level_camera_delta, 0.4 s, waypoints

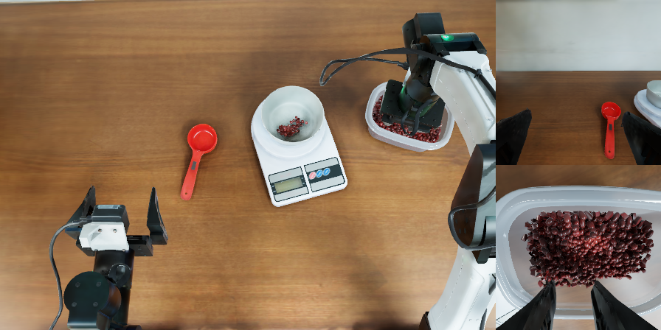R 270 828 381, 1 100 3, 95 0 -31, 31. L -210 724 210, 0 11 99, 100 -1 1, 95. Camera 904, -2 94 34, 100 2 0

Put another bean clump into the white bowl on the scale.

R501529497498502499499 L500500500
